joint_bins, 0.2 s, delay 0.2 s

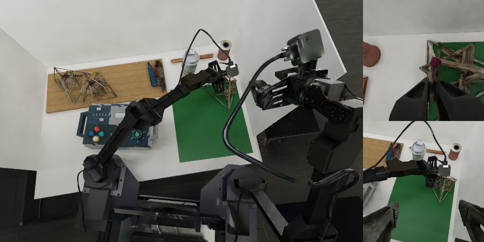R joints 8 -35 -8 10 88 -12, 236 -230 570, 66 29 -70, 41 -91 0, 68. L joints -45 53 -40 -6 34 37, 496 -215 136, 44 -52 -73, -90 -30 -33, 2. Camera -23 -37 995, 31 2 -95, 7 -100 1

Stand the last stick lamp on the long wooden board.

128 128 128 128 128 128 255 128 121 129 129 134 126 0
